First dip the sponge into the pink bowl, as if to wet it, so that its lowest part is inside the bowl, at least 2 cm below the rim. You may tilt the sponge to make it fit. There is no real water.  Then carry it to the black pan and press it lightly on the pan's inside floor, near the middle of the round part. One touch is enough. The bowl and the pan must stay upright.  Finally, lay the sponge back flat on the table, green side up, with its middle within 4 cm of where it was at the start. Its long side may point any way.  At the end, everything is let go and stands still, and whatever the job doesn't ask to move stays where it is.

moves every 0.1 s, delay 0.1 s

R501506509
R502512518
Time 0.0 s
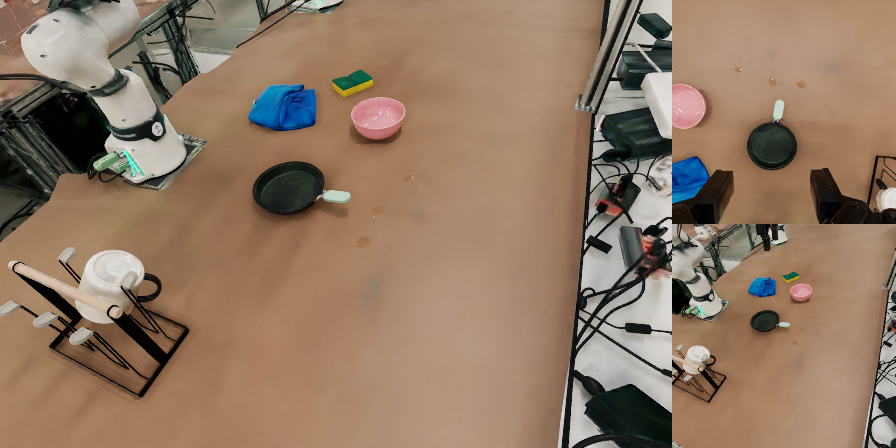C549 R482549400495600499470497405063e377493449

R503521530500498500500
R504526539500498499500
R503528544501497499500
R499520533
R497520533501497498500
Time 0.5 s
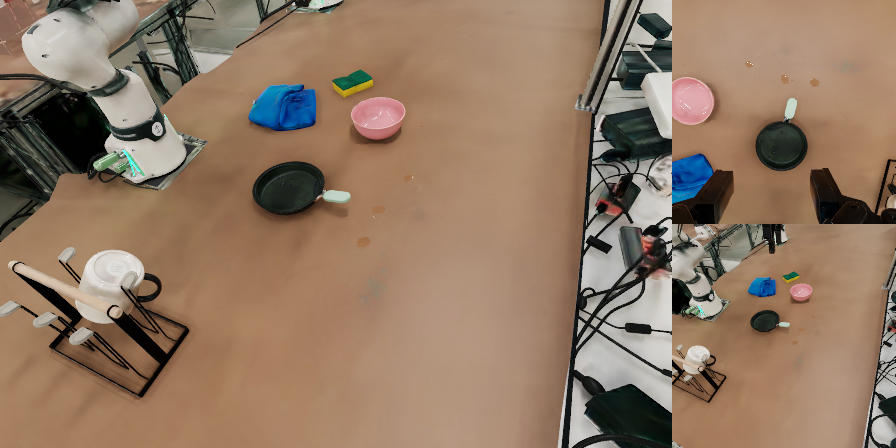C549 R484557410493600499474497404063e376493451

R498521534501496497500
R499524540502495497500
R498520534501496497500
R498521535501495497500
R498522536502495497500
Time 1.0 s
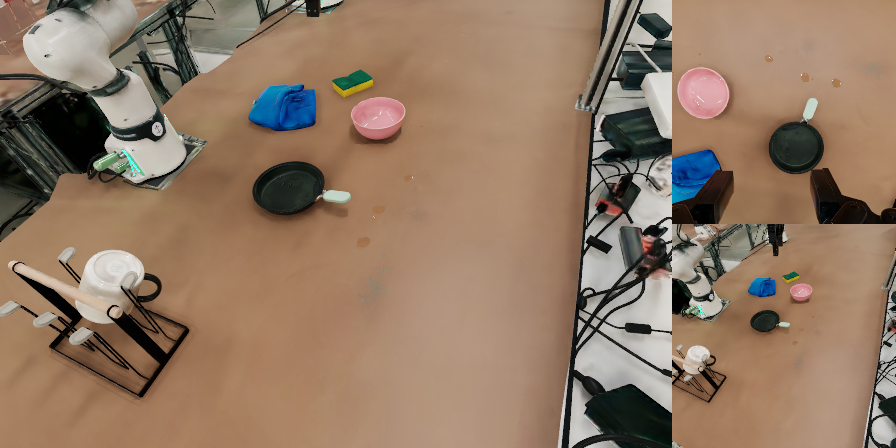C549 R486565422493600500481499402063e374493453

R499524541502494497500
R498519533502495498500
R498520533502494498500
R499521535502494498500
R500524539502493497500
